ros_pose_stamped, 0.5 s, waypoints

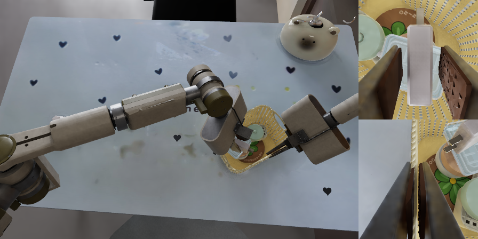R 427 -260 86, -26 59 -76, 86 51 11, 2. L 451 -167 85, -14 -37 -92, -91 42 -3, 29. Camera 196 -57 849, 39 7 -92, 5 -100 -5
right_pose: {position: {x: 0.4267, y: -0.2601, z: 0.0857}, orientation: {x: -0.449, y: -0.824, z: -0.213, w: 0.272}}
right_gripper: {position: 0.0024}
left_pose: {position: {x: 0.4510, y: -0.1673, z: 0.0853}, orientation: {x: 0.525, y: -0.827, z: 0.120, w: 0.161}}
left_gripper: {position: 0.0293}

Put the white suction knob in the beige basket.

right_pose: {position: {x: 0.4258, y: -0.2608, z: 0.0850}, orientation: {x: -0.451, y: -0.824, z: -0.211, w: 0.273}}
right_gripper: {position: 0.0000}
left_pose: {position: {x: 0.4524, y: -0.1510, z: 0.1268}, orientation: {x: 0.526, y: -0.827, z: 0.120, w: 0.161}}
left_gripper: {position: 0.0475}
